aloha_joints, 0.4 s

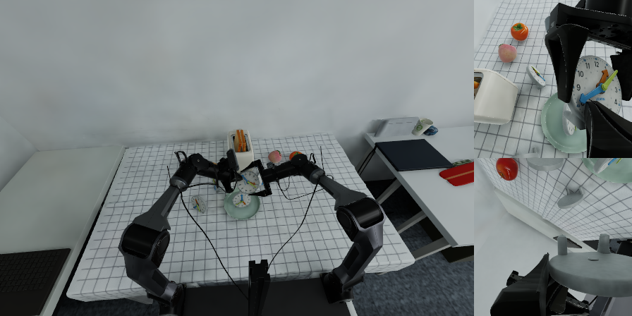R joints 16 101 -78 68 64 45, 336 -4 229, 3 89 -46, -82 -24 -52, 92. L joints -20 95 -85 -43 60 77, 344 31 252, 19 -69 -70, -98 -15 -11, 0. Camera -112 53 874, 67 -2 -74, -6 -100 -2
[-0.350, 1.654, -1.485, -0.750, 1.050, 1.349, 0.00, 0.280, 1.768, -1.354, 1.190, 1.110, 0.786, 0.92]

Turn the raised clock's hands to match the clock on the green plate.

[-0.403, 1.744, -1.660, -0.683, 1.097, 1.226, 0.00, 0.280, 1.768, -1.354, 1.190, 1.109, 0.788, 0.78]
